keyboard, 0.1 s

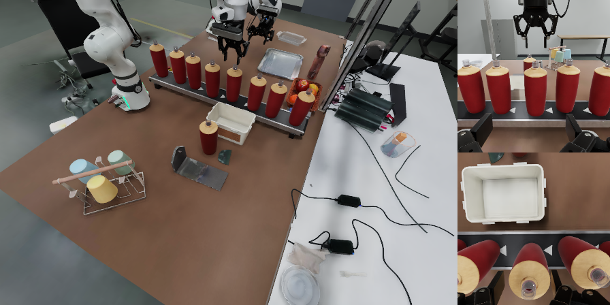R 41 462 862, 0 100 0, -92 0 40, 60. L 186 496 1151, -41 26 -87, -90 0 43, 88. Camera 772, 5 81 59, 100 -6 0

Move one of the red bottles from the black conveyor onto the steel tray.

R> d2 w6 x1
